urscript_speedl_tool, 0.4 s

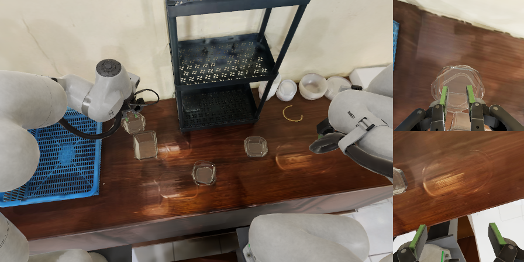R 443 749 354, -2 100 0, 99 2 -16, 91. L -265 897 532, -6 99 13, 90 0 43, 32. Camera 978, 0 89 46, 100 0 0

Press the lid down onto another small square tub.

speedl(in_tool([0.000, -0.001, 0.000, 0.00, 0.00, 0.00]), a=5) # right
rq_move(0) # right
speedl(in_tool([0.000, 0.001, 0.000, 0.00, 0.00, 0.00]), a=5) # left
rq_move(164) # left
